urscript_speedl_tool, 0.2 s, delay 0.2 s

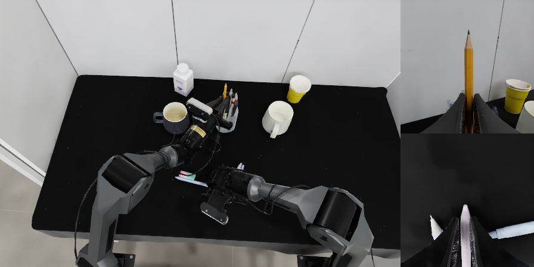R 80 885 263, 6 99 12, -86 -1 51, 9. L 80 744 527, 58 -8 81, 80 -11 -59, 7. Camera 900, 1 88 48, 100 -1 0

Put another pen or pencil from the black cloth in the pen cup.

speedl(in_tool([-0.005, 0.000, -0.050, 0.00, 0.00, 0.01]), a=5) # right
rq_move(255) # right
speedl(in_tool([0.005, 0.000, -0.003, 0.00, 0.00, 0.00]), a=5) # left
rq_move(240) # left
